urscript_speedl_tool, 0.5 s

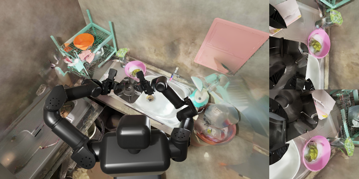R -4 1117 665, -36 74 57, 84 0 54, 56. L -147 1063 654, 32 72 61, 89 0 -46, 83. Camera 1444, -2 88 48, 100 2 0

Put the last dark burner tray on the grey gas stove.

speedl(in_tool([-0.001, 0.001, -0.001, 0.00, 0.00, -0.01]), a=5) # right
rq_move(215) # right
speedl(in_tool([0.000, 0.000, 0.000, 0.00, 0.00, 0.00]), a=5) # left
rq_move(29) # left
